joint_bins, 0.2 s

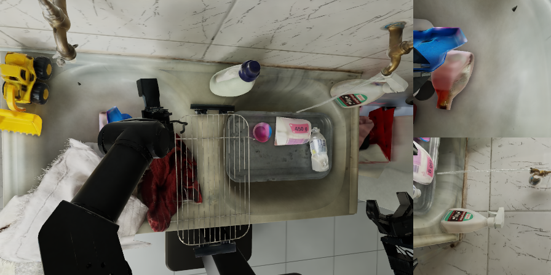R joints 75 -22 -31 -148 -36 1 5, 269 -334 180, 96 15 -25, 15 -99 -2, 107. L joints 94 135 56 -73 138 36 56, 467 408 -14, 9 44 -89, 15 -89 -43, 5. Camera 444 324 717, -2 -21 -98, 0 -98 21

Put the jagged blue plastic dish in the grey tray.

128 128 128 128 128 128 128 255 116 124 133 105 143 130 148 0
